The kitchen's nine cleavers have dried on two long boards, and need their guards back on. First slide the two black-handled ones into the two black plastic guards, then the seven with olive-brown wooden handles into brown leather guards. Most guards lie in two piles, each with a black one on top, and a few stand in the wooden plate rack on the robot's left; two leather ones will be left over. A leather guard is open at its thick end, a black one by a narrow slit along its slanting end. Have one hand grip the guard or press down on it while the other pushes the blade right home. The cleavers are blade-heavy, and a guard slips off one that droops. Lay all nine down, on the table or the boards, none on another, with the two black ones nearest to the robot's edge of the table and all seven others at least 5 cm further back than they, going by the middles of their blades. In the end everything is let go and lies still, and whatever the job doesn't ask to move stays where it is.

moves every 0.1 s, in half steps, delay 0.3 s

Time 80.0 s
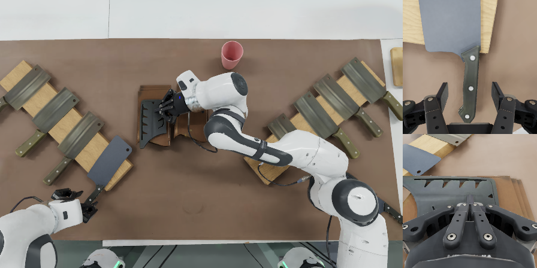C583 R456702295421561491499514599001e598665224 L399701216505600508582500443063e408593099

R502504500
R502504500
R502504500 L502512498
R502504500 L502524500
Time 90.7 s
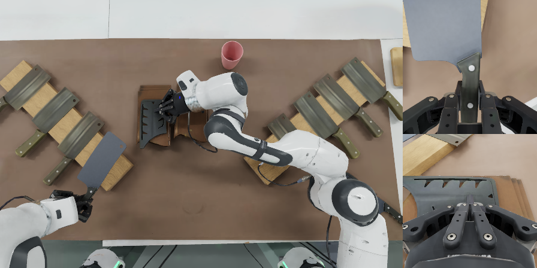C583 R456702295421561491499514599001e598665224 L409684217505600504587498451024e410595096

R502504498 L590490477500482496490
R502504498 L604488475498478496490
R502504498 L586488479500484496490
R502504498 L590488479500482496490
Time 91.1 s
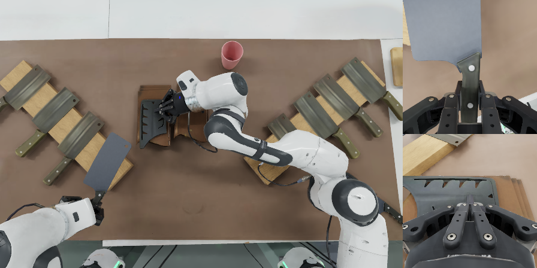C583 R456702295421561491499514599001e598665224 L417682214501600503591500458024e411597093

R502504498 L594490479498480494490
R502504498 L604490477498478494490
R502504498 L586492479498484494490
R502504498 L590494479498484494490
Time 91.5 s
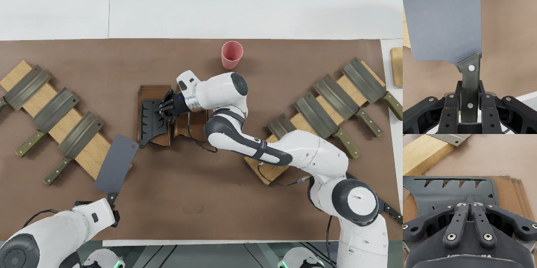C583 R456702295421561491499514599001e598665224 L428680212500600501595501468024e413598092

R502504498 L596494479496482494490
R502504498 L608494477494478494490
R502504498 L590498481494484494490
R502504498 L592498481492484494490
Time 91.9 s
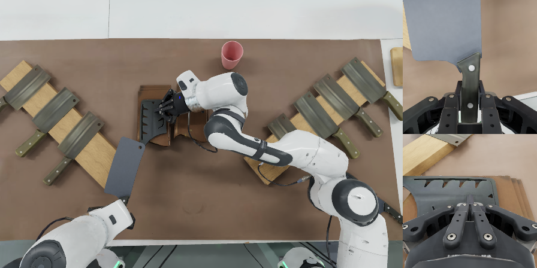C583 R456702295421561491499514599001e598665224 L439678210499600501598502478024e414599092

R502504498 L596498481492480494490
R502504498 L606496479490478494490
R502504498 L612496479490476494490
R502504498 L614496481490476494490
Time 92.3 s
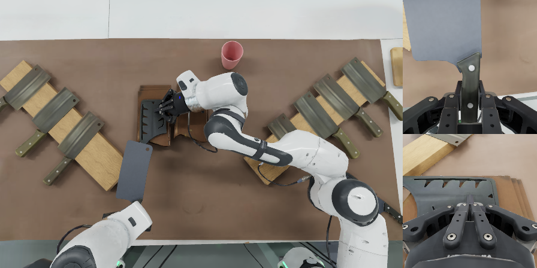C583 R456702295421561491499514599001e598665224 L451677207498600499599502488024e416598094

R502504498 L596498483492480494490
R502504498 L586518485492482494490e518484534
R502504498 L578536487492484494490e516484536
R502504498 L558536489492488492490
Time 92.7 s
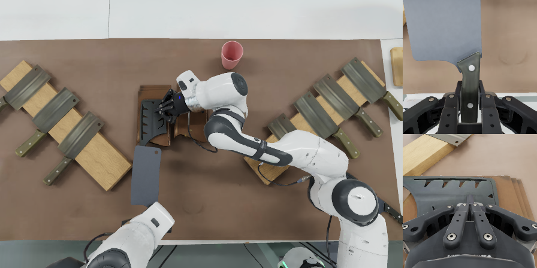C583 R456702295421561491499514599001e598665224 L466675205497600497600503501024e418596098

R502504498 L546544505494492492490
R502504498 L534546518494494492490
R502504500 L528542520496496492490
R502504498 L524538520496498490490
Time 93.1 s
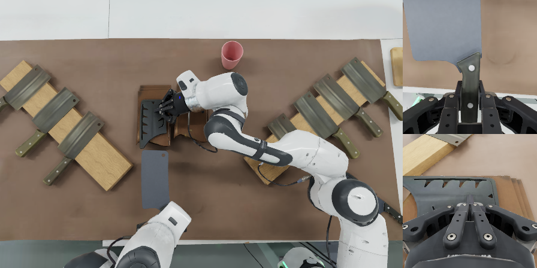C583 R456702295421561491499514599001e598665224 L472678203497600494600504506024e420594102

R502504498 L522532520498498490490
R502504498 L520528518498498492490
R502504498 L518526516498500492490
R502504498 L518522512498500494490
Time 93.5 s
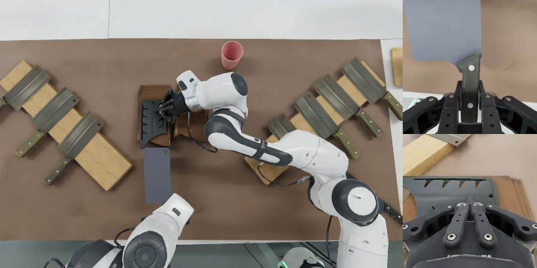C583 R456702295421561491499514599001e598665224 L473683207497600493600503508024e421592106

R502504498 L518520512500500494490
R502504498 L516520512500502494490
R502504498 L514522514500502494490
R502504498 L512520512
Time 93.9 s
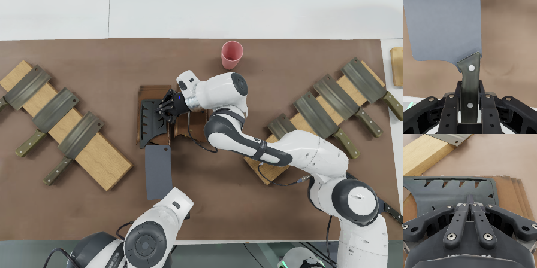C583 R456702295421561491499514599001e598665224 L474685210498600493600503509024e422591110

R502504498 L512518508
R502504498 L512514504
R502504498 L512512502
R502504498 L512510502
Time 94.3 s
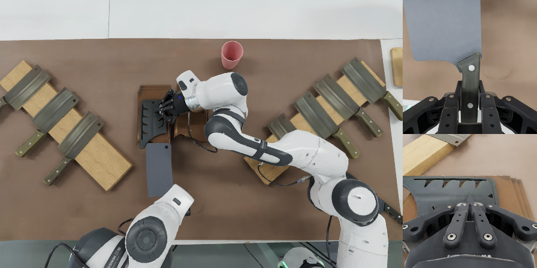C583 R456702295421561491499514599001e598665224 L474686211499600493600502509024e422591111

R502504498 L510510502
R502504498 L510510500
R502504498 L508508500
R502504498 L508508500
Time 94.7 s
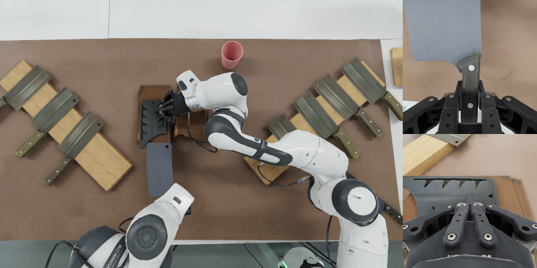C583 R456702295421561491499514599001e598665224 L474687211499600493600502509024e423591112

R502504498 L508508500
R502504498 L508508500
R502504498 L508508500
R502504498 L508506500
R502504498 L506506500
R502504498 L502504500
R502504498
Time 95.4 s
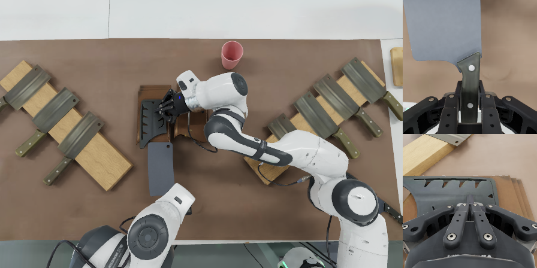C583 R456702295421561491499514599001e598665224 L475687212500600493600501508024e423591112

R502504498
R502504498
R508504494 L502508496
R512504490 L502514496502500500490
R512504490 L500522494504500500490
R512504490e516466502 L500526494506500500490
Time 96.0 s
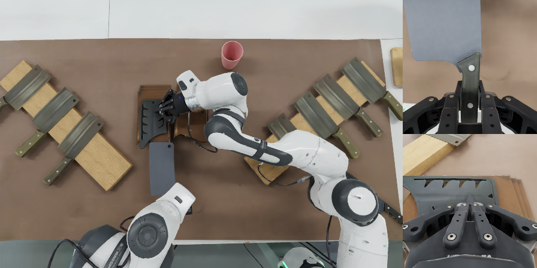C583 R456702295421561491499514599001e598665224 L476688212500600492600500508024e423591112

R510504490e514462502 L496528492506500500490
R510504490 L496528492508500502490
R510504488502496496500 L494520492506500502490
R510504488502494496500 L494512492
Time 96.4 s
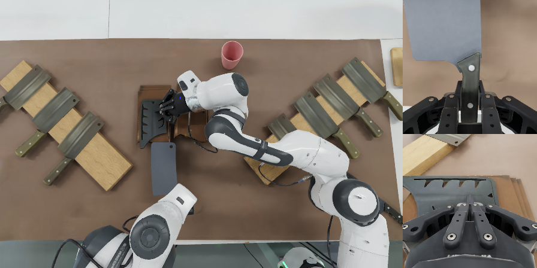C583 R456702295420560492501515599001e599664224 L477691211501600494600500507024e424591112

R508504488502494496500 L492506490
R508502488 L492504490
R508502488 L492506498
R508504488 L490506504
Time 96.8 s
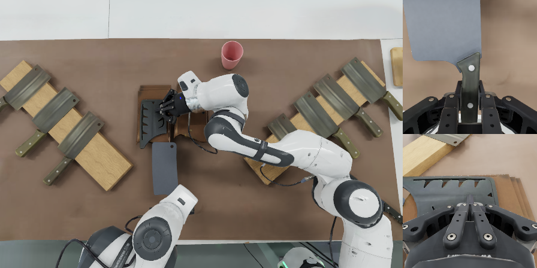C583 R456702295421561492501514599001e599663224 L477692212500600496600500507024e424591112

R508504488 L490506512
R508504488e506464500 L490508518
R508504488e506460500 L490508514
R508504488502494496500 L492506514
R508504488502496496500 L494504514
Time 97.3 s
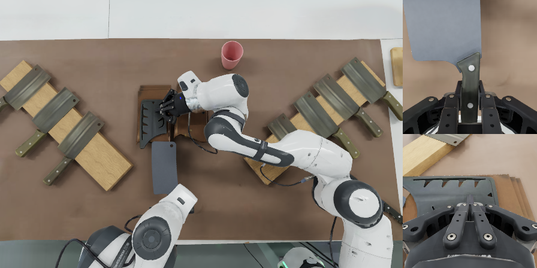C583 R456702295421561492501514599001e599662224 L476692213501600497600500507024e424591112

R506504488502496496500 L496502514
R506504488 L496502516
R506502488 L494502522
R506502488 L492502522
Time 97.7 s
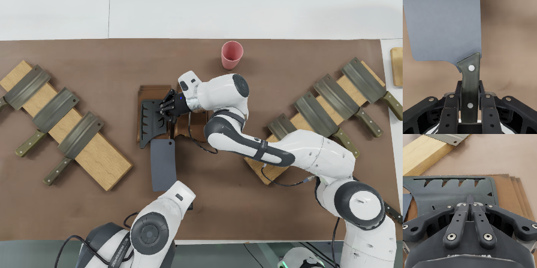C583 R457702295421561493501514599001e599660224 L476693215501600497600499508024e425591114

R506502488 L492500522
R506502488e502472498 L490500522
R506504488e502472498 L488500518
R506504488502494498500 L486500516
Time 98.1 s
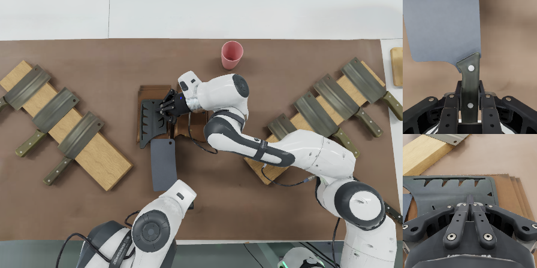C583 R457702295421561493501514599001e599660224 L477693215501600496600499508024e425591115

R506502488502494496500 L486500514
R506502488502494498500 L486500514
R504502488502494498500 L486500514
R504502488502494498500 L486500514
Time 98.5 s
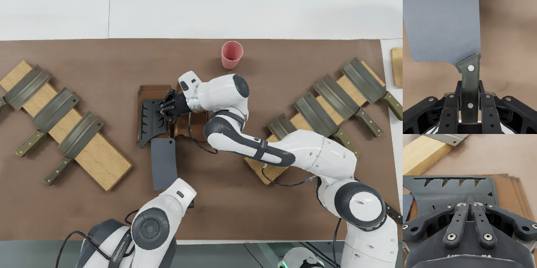C583 R457702295421561493502514599001e599659224 L477693216502600496600499508024e425590115

R504502486500494498500 L486500514
R504502486500494498500 L494500504
R504504486500494498500
R504502486500494498500
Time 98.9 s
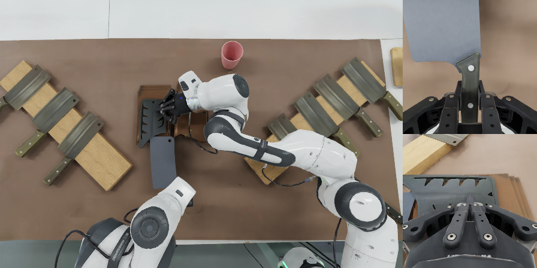C583 R457702296421561493502514599001e599659224 L475694217501600496600499507024e425590116

R504502486500494498500
R504502486500494498500 L492496500498500500490
R504502486500494498500 L488492498496502500490
R504502486500494498500 L482488498
R504502486500494498500 L476484498492504500490
R504502486500494498500 L470482498492504500490
R504502486500494498500 L468482496492504500490
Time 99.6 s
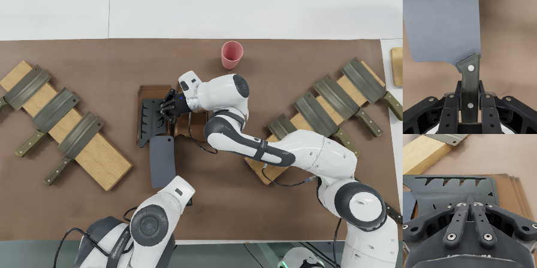C583 R457702296421561493502514599001e599659224 L475693217501600496600500507024e425590117

R504504486500494498500 L470482496490502498490
R504504486500494496500 L470482494490502500490
R504504486500494496500 L470482492492500500490
R504504486500494496500 L474484490492500500490
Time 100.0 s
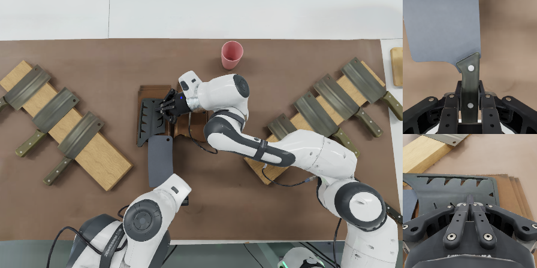C583 R457702296421561493502514599001e599659224 L471691218501600492600499503024e424589118

R504504486500494496500 L484488484492500500490
R504504486500494498500 L488490482492500500490
R504504486502494496500 L488492480494500500490
R504502486502494498500 L486492480494500500490
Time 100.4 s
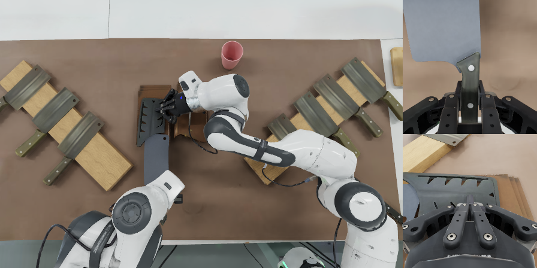C583 R457702296421561493502514599001e599658224 L468690219501600491600499503024e423589118

R504502486500494498500 L484494478
R504504486 L484494476
R504504486 L482496476
R504504486 L486498476
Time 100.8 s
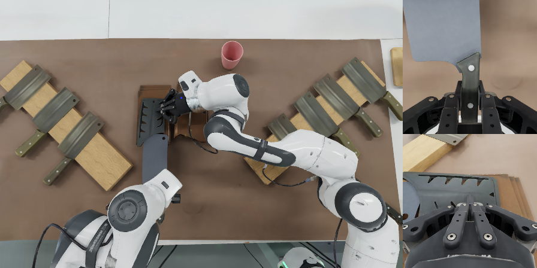C583 R457702296421561493501513599001e599658224 L467689219502599490600499502024e423588118

R504504486 L486498476
R504504486 L488500476
R504504486 L488500476
R504504486 L488500476
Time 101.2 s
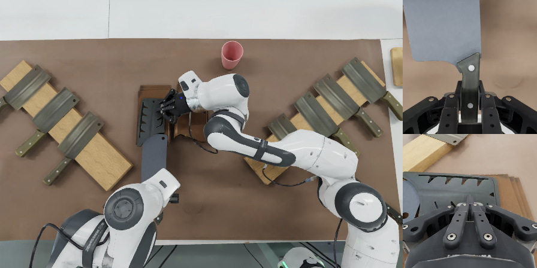C583 R457702295421561493501513599001e599658224 L466689219502599489600498501024e423588119

R504504486 L490500474
R504504486 L490500474
R504504486 L490500476
R504504486 L492500476
R504504486 L492500476
R504504486 L492500476
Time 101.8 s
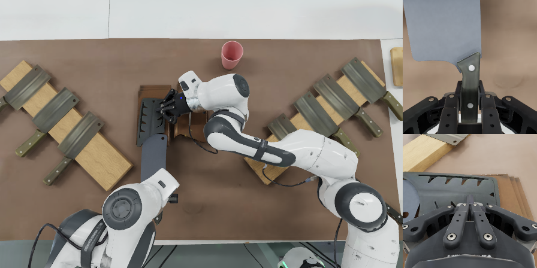C583 R457702295421561493501513599001e599658224 L465689219502599489600498501024e423588118

R504504486 L492500476
R504504486 L494500476
R504504486 L496500482
R504502486 L500500488
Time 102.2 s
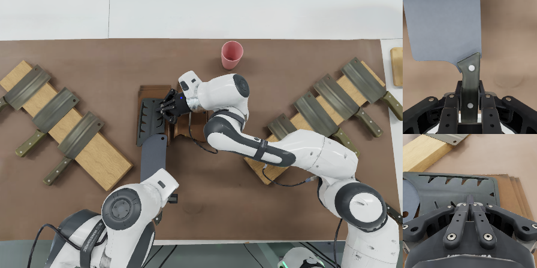C583 R457702295421561493501513599001e599658224 L465689219502599488600498501024e422588118

R504502486 L504500496
R504502486 L506498500
R504504486 L508498502
R502504486 L508498504
